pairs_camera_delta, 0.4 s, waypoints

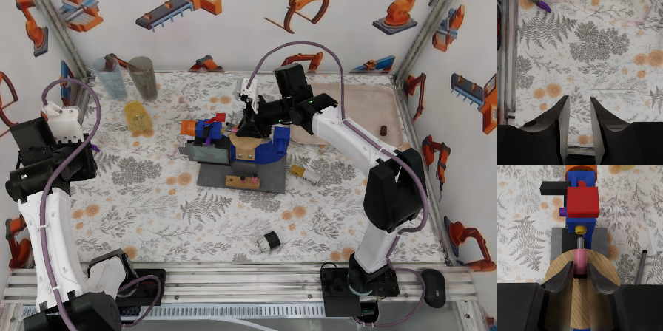R -23 -95 902, -89 14 43, 10 -87 48, 14. L -385 -2 821, -8 -27 96, 99 -8 7, 22. Camera 954, 2 -49 -87

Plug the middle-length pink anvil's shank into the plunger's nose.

R: position x=-3 y=+2 z=+6 rotation rx=-0.1 ry=+0.5 rz=+0.3 grip=-14 | L: rotation rx=+0.1 ry=+0.0 rz=+0.0 grip=-1
